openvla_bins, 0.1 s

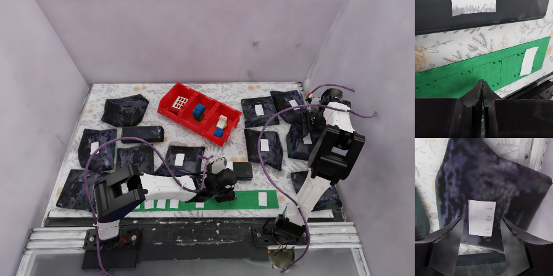R 436 -13 995, 0 22 98, 100 -2 0, 48. L 104 224 897, 52 12 85, 83 -30 -47, 0. Camera 912, 0 -52 -85

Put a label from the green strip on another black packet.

118 134 121 130 128 128 133 128 128 128 128 128 128 0
